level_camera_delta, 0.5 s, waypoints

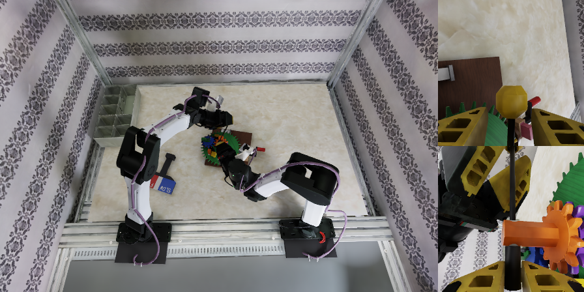R -4 818 474, -41 13 90, 16 99 -7, 12. L 31 818 580, 76 61 20, 65 -72 -24, 32. Camera 957, -1 87 50, 100 1 0

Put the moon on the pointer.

R498502497501500500488 L501495510505498499499
